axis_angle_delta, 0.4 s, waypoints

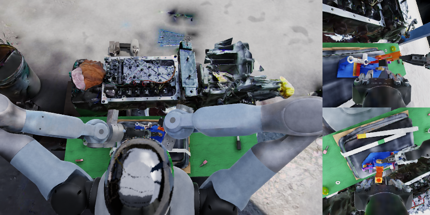R 310 -50 712, 30 13 -95, 26 94 22, 30. L 288 -1 647, 21 -72 -66, -19 -69 69, 38. Camera -28 -38 1726, 38 1 -92, 6 -100 1

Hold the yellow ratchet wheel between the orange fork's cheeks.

right position: -0.4 -2.1 3.9; rotation: -0.65 -0.40 -0.65 8.7; gripper: 3.0
left position: -0.8 4.2 1.7; rotation: -0.02 -0.98 0.20 3.6; gripper: 3.8
